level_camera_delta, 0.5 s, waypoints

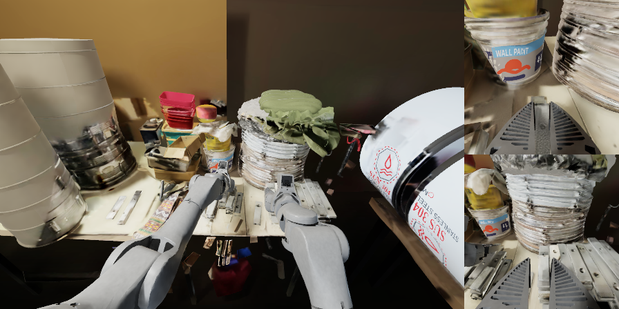R 171 514 547, 6 49 87, 100 0 -8, 38. L -17 632 735, 12 62 78, 99 0 -15, 28. Base. Camera 670, 1 53 85, 100 -1 0

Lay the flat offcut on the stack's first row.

R500500500500500500502 L496495482500500500472 B499500500
